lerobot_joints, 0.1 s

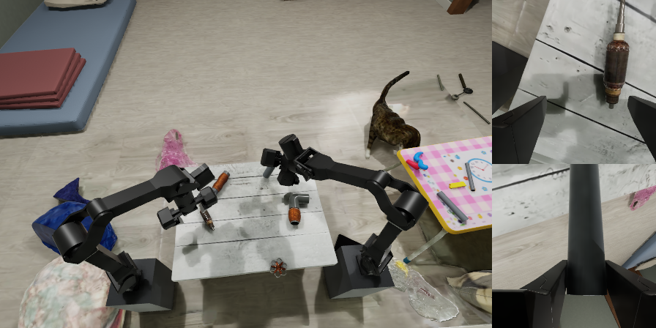R joints 40 98 65 -12 13 -137, 383 -133 124, 68 27 -69, 0 93 37, 26. L joints -50 92 70 -69 0 -78, 175 189 102, 0 1 -100, 46 -89 -1, 69. Camera -167 13 902, 56 -2 -83, -6 -100 -1
{"right_j1.pos": 39.9, "right_j2.pos": 98.5, "right_j3.pos": 65.3, "right_j4.pos": -11.6, "right_j5.pos": 13.2, "right_j6.pos": -137.0, "right_grip.pos": 30, "left_j1.pos": -50.1, "left_j2.pos": 91.6, "left_j3.pos": 70.0, "left_j4.pos": -69.0, "left_j5.pos": -0.3, "left_j6.pos": -78.0, "left_grip.pos": 80}

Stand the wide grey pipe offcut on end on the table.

{"right_j1.pos": 48.7, "right_j2.pos": 98.1, "right_j3.pos": 65.2, "right_j4.pos": -11.2, "right_j5.pos": 15.0, "right_j6.pos": -147.9, "right_grip.pos": 0, "left_j1.pos": -50.1, "left_j2.pos": 91.6, "left_j3.pos": 70.0, "left_j4.pos": -69.0, "left_j5.pos": -0.3, "left_j6.pos": -78.0, "left_grip.pos": 82}
